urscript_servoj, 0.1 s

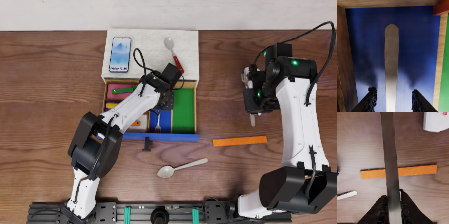R joints -7 100 95 -84 -1 -9, 314 -293 192, 0 0 -100, 2 -100 0, 11. L joints -35 128 98 -51 -4 -30, 394 0 32, 18 -2 -98, -7 -100 1, 32. Camera 75 -21 866, 32 -1 -95, -1 -100 1
servoj([-0.1304, 1.7383, 1.6611, -1.4738, -0.0141, -0.1627]) # right
rq_move(225) # right
servoj([-0.6191, 2.2343, 1.7140, -0.8921, -0.0656, -0.5277]) # left
rq_move(166) # left

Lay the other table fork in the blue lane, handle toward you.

rq_move(255) # right
servoj([-0.6157, 2.2371, 1.6949, -0.8891, -0.0603, -0.5253]) # left
rq_move(168) # left
